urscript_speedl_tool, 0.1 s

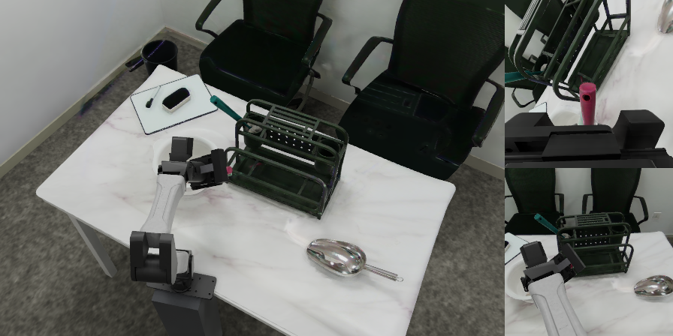R -138 1144 807, 53 69 49, 15 49 -86, 40. Camera 1302, 0 81 59, 100 0 0

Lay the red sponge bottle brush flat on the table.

speedl(in_tool([0.004, 0.002, 0.002, 0.00, 0.00, 0.00]), a=5)
rq_move(255)
